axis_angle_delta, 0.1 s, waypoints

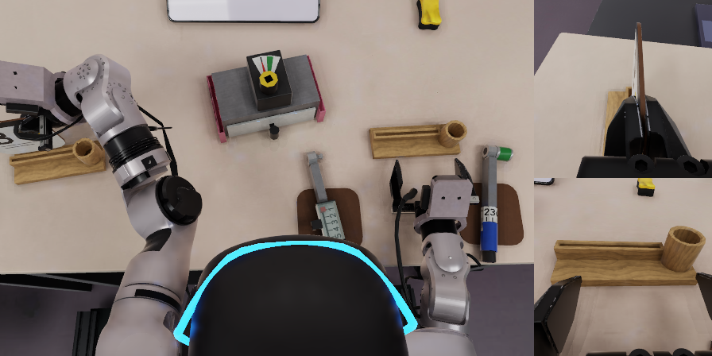R 271 -251 39, 96 -9 -25, -7 -99 12, 86. L 326 355 124, -12 86 -50, 99 13 -1, 3. Camera 62 15 671, 30 -1 -95, -4 -100 0

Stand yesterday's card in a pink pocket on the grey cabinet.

left position: 1.9 1.0 2.9; rotation: 0.23 -0.97 -0.01 31.2; gripper: 0.0
